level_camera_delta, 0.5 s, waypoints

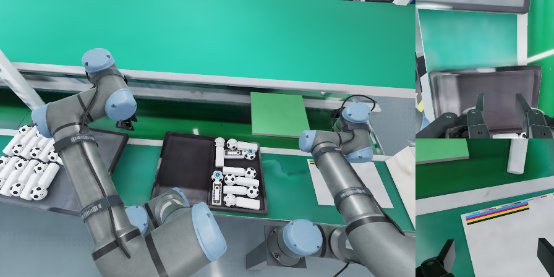R 583 824 545, 26 94 21, 95 -21 -25, 87. L -276 661 521, 1 99 10, 12 -10 99, 37. Camera 1039, 2 82 57, 100 -2 0

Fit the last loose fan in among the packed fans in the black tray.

R611599609509512518501 L500500500500500500499
